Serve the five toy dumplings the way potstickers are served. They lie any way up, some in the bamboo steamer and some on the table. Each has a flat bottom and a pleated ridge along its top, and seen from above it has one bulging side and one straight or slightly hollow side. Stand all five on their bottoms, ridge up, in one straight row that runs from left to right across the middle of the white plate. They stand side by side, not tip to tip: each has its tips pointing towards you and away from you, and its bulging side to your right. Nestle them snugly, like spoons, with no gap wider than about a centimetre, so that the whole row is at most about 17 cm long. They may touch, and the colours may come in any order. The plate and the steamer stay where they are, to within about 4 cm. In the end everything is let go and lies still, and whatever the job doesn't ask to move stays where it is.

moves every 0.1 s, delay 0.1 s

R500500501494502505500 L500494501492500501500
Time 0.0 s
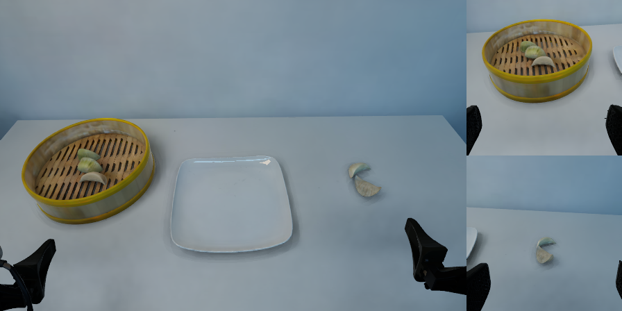C544 R572585308504525597600492498100 L427585303504532595600504494100

R500500502489503510500 L500488501485500501500
R500498506484505514500 L501478508479500502495
R500495509482506515500 L501473515477500501495
R501495513481508515494 L502474524476500501494
R501496515481509515494 L502477530475500501500
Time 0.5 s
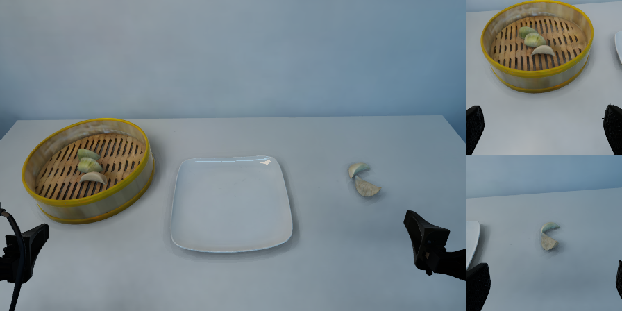C544 R571585310504542591600505493099 L427578306503553585600504494095

R501498518481511513494 L501484535475501501495
R501500521481512512500 L500490539475501501500
R501500516487509506500 L500496528483501501500
R503501517488510504500 L501502528484500500500
R504503520487511504500 L501506532482500500500
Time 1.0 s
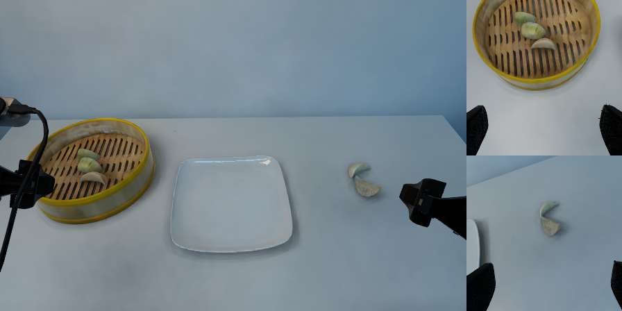C544 R571584316505564577596519477092 L427573320503576565600503492089

R503503518488510504500 L501505530484500500500
R503505520489511503495 L501510532484501500494
R503508522489512503495 L500515533483501500494
R503508523489512502500 L500516533483501500500
R503509524489512501500 L499520531484501501500
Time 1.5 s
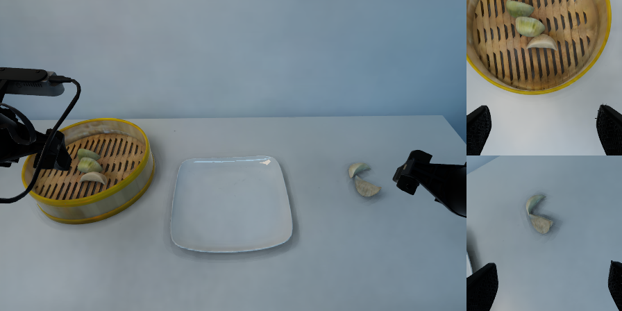C544 R571587323512576564589520459088 L427578335504589545600500492084

R502511525490512500500 L499524530484501501500
R502513526490513500500 L498527531483501501500
R501516526490514499494 L498531530483501501494
R500518526491514498494 L498533527484501501494
R500519526492514497500 L498535525484501500500
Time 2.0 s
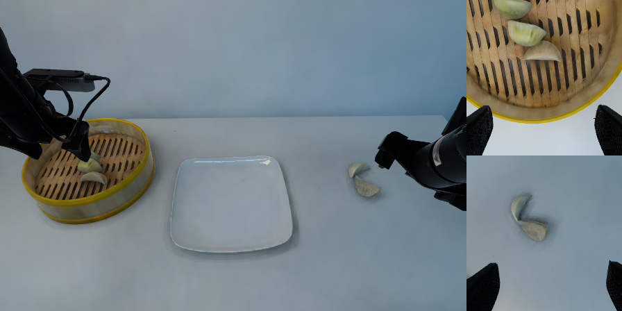C544 R571593333520585548579514441083 L426589348504597524600498492080

R501514519494510497500 L498525516489501500500
R500517520494510496500 L498524514490501500500
R499522523494512494500 L499525513491501500500
R498526525494513494500 L498526515491501500500
R498525522495511494495 L499521510492501501500
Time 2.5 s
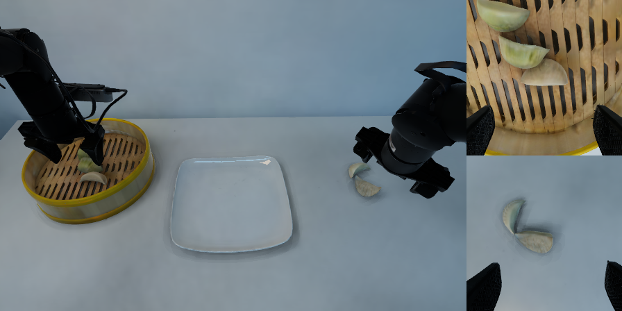C544 R569601343530588536568507427082 L426601357504599510600496492078

R498521517496508494495 L499514505494501501500
R499517513497506494500 L499508502496501500500
R500513511498505495500 L499505501
R501511509498504495500 L500504501
R501508507499503496500 L500504500498500500500
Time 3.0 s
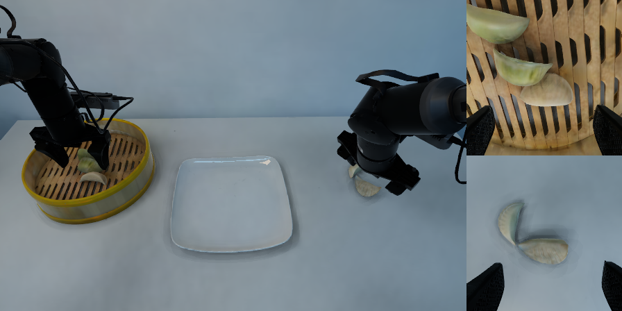C544 R568609349537588528560500420078 L425607359504600504600496492078

R501507506499502496500 L499502500
R501507505499501496500
R501507505498501496500
R501507505498501496500
R501505504499501497500
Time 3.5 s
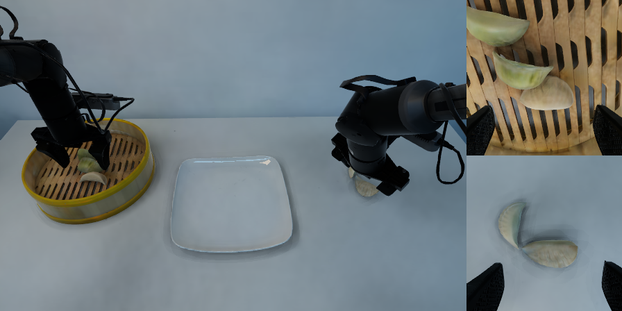C544 R567613351540588526558498419078 L425607360504600504600496492078

R502502502499501497500
R502500501499500497500
R503500501499500497500
R503500501499499497500
R503500500
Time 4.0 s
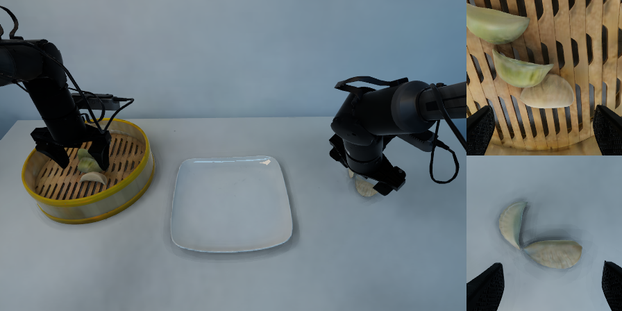C544 R567614352541588525557497418078 L425607359504600503600496492078

R502500500
hold
hold
hold
hold
